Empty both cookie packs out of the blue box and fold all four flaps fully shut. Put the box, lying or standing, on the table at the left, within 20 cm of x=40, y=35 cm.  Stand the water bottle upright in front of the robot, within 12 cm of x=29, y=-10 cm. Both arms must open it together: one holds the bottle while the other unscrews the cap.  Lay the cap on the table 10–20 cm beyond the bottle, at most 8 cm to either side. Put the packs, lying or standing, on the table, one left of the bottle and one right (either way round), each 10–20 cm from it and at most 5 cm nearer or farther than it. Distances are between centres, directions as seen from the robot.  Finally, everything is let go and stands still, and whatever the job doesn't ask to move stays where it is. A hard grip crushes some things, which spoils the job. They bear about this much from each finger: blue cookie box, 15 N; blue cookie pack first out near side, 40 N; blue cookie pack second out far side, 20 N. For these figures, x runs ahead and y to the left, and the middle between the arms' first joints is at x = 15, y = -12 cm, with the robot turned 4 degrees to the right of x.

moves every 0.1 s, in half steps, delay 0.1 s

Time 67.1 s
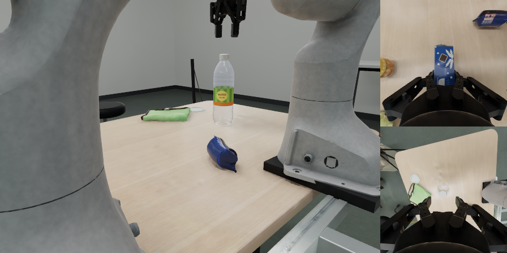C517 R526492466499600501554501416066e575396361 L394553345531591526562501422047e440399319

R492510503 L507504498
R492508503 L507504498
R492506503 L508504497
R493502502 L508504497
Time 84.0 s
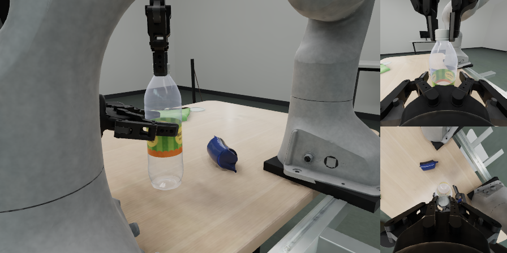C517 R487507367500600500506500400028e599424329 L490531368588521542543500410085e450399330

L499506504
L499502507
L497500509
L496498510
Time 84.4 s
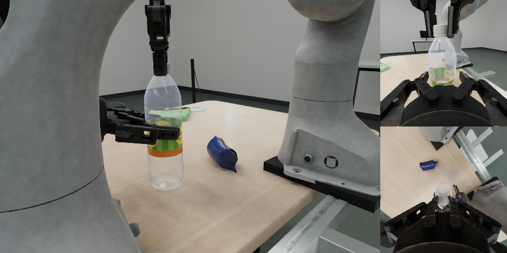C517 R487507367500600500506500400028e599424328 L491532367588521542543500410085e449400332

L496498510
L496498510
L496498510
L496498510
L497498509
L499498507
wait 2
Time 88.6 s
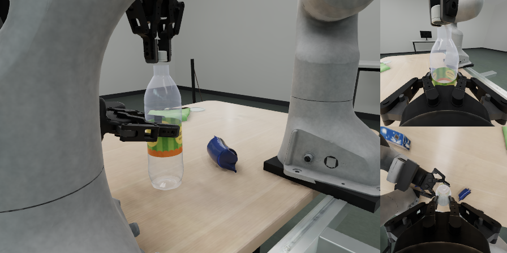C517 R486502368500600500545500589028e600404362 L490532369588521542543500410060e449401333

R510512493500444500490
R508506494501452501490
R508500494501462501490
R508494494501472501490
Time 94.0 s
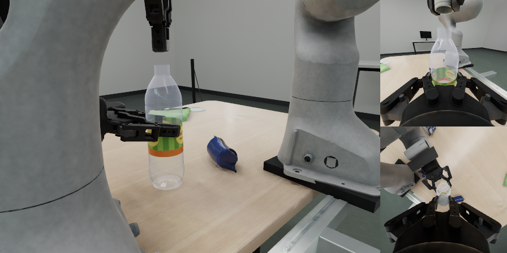C517 R487498367501600500506500600028e603404368 L490532369588521542543500410060e449401333

hold
hold
R487502520 L499500499500500500525
R476502540 L499500499500500500525
R462502563 L500500500500500500525
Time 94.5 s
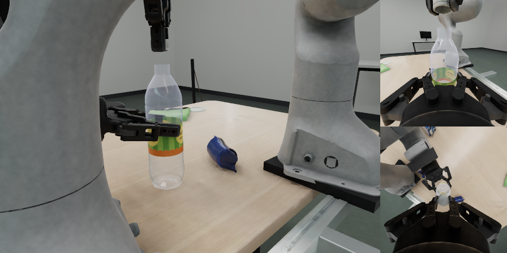C517 R487498367500600500506500600028e603404368 L490532369588520542543500410060e449400332

R454504581 L497504500499500501518
R449506587 L496512496496500504505
R442508588500500494490 L494516495496500504500
R438508587500498492490 L494518495494500503500
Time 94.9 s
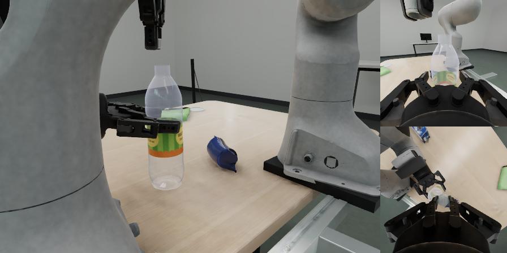C517 R482497379497600500507500600028e599403365 L491530369589518542543501410085e449400331

R434510588500498492490 L494520495493500504500
R445510564500498492490 L494520495493500504500
R447524563500500492490 L494522495493500504500
R447536565500498492490 L494522495493500504500
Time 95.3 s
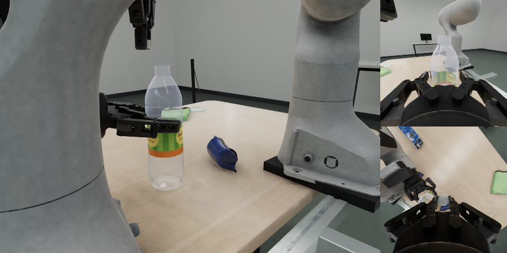C517 R476498390496600500507500600028e590398367 L491529369589518542543502410085e450400331

R451538564501498490490 L493522496493500504500
R455560559501498490490 L480518489493500504500
R458578554500498492490 L464514483493500504500
R465580544500498492490 L457512482493498504500
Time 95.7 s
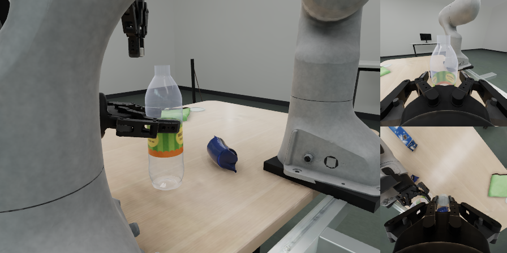C517 R471502397497600500507500600028e580395370 L491529368589518542542502409085e449400330

R473594532500498492490 L446508479493498504500
R481602523500498492490 L438506478494498503500
R485610516501498493490 L433504475493498502500
R492586512501498493490 L446508485492498503500
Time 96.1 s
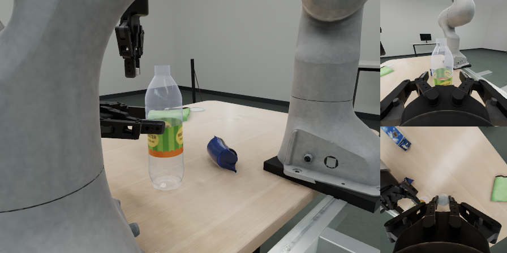C517 R467514401497600499507501600028e569393374 L484528364589518542543503410085e447399327

R495590509501498493490 L449510490492498503500
R495592506503498494490 L452512490492500503500
R495604506503498494490 L449510490492502503500
R496586504503498494490 L456514494492502503500
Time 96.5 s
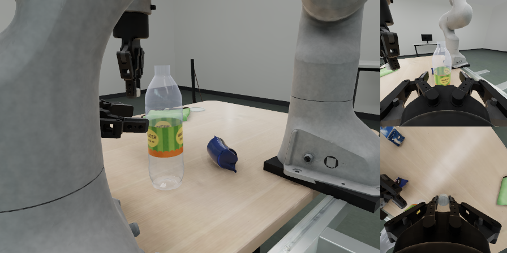C517 R467525402497600499506501600028e560392378 L479526361588518543544503410085e446398323

R496594502501500493490 L457516496490502505500
R493598502501502493490 L460516496490502505500
R493604499500502494490 L459516494492502503500
R494606497500502494490 L459514494492500503500
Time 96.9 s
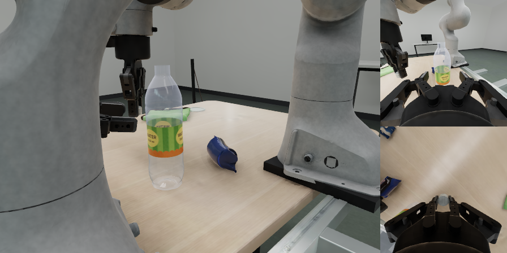C517 R467536403498600500505500600028e550393383 L475525359588518543543503410085e445398321

R496600496 L460516496492500503500
R496588496 L465516497492500503500
R493574496 L467516500490500502500
R490562499 L470518500489502503500
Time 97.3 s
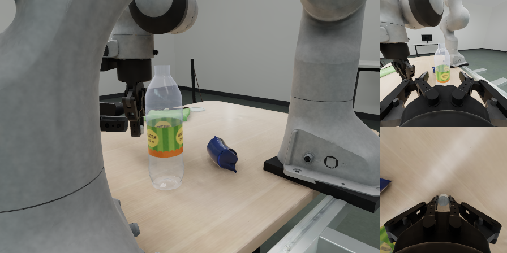C517 R468547402499600500505500600028e539396388 L472525358588518544544503410085e444398320

R490554502 L472518501490502505500
R489544503 L475518501490502505500
R487542502 L476518502492500503500
R487542502 L477520504492500503500
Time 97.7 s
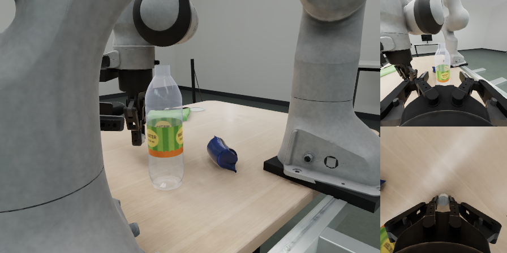C517 R468551402499600500506500600028e535398391 L471524358588518543543503410085e444398320

R489542500 L479520502492500503500
R487542499 L479520502492502503500
R489544498 L479520502492502503500
R489538498 L479522502492502503500
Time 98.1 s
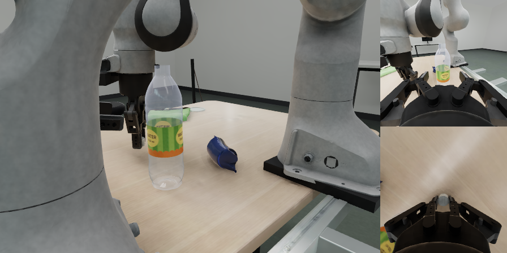C517 R468554403499600500506500600028e532399392 L471524358588518543544503410085e444398319

R489534498 L479522502490502505500
R489530498 L479522502490500505500
R489528498 L479522502490500505500
R489526498 L480522503490500505500
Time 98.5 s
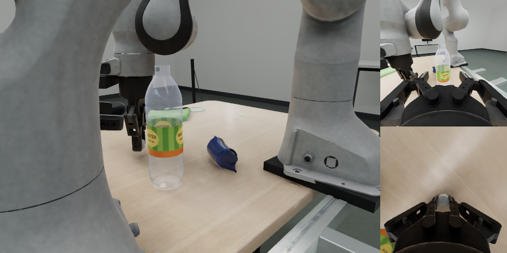C517 R468555403499600500506500600028e531400393 L471524358588518543543503410085e444398319

R490526496 L480522503490500505500
R490526496 L480522503490502505500
R490526496 L480522503490502505500
R490526496 L480522503490502505500
R490526496 L480522503490502505500
R491526497 L480522503490502505500
R494522497 L482522502492502503500
R497514500 L489520500494502503500
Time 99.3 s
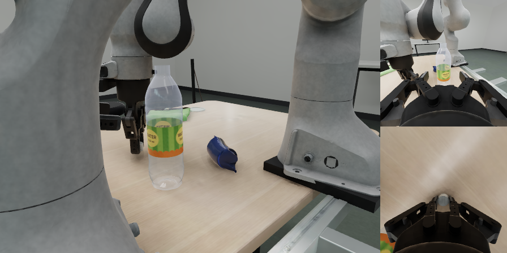C517 R467557402500600500506500600028e529401394 L469525358588519543544502410085e444398319

R499506501 L497516497
L501516496
L503516494
L503516494
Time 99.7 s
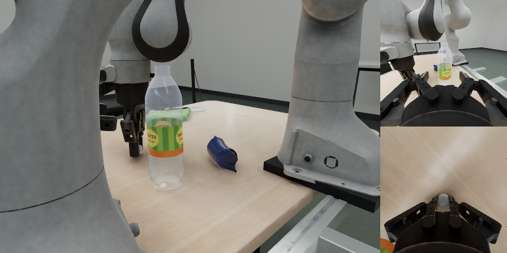C517 R466558402500600500506500600028e527402395 L468525359588520543544501410085e444398319

L503516494
L503516494
L503514494
L504512496
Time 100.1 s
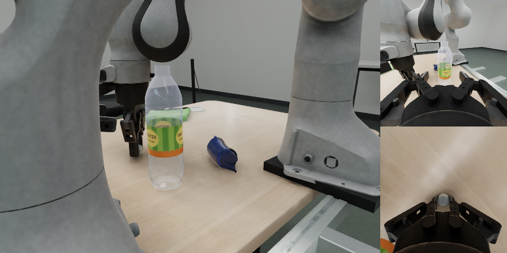C517 R466558402500600500506500600028e527402395 L468525359588521543543501410085e444398319

L503510497
L501508499
L501508499
L499508499
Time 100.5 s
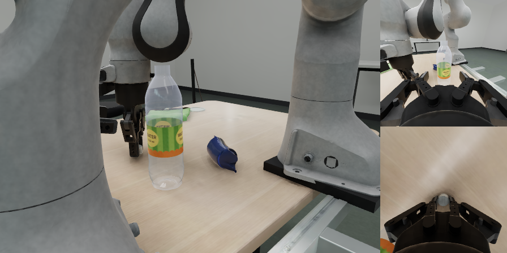C517 R466558402500600500506500600028e527402395 L468526358588521542543501410085e444398320

L499508499
L499508499
L500508500
L500506500
L500506500
L500506500
L499506501
L499504501
L499504501
L499504501
L499504501
L499504501
L499504501
L499504501
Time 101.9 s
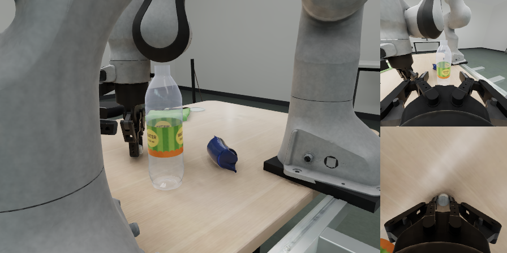C517 R466558402500600500506500600028e527402395 L468526358588521542543500410085e443398321

hold
R503498500500500500532
R503498500500500500532
R503498500500500500532
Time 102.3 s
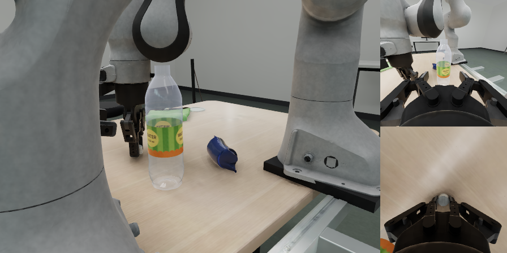C517 R466558402500600500506500600032e527402395 L468527358589521541543499410085e443398322

R503498500500500500524
R503498500500500500513
hold
hold
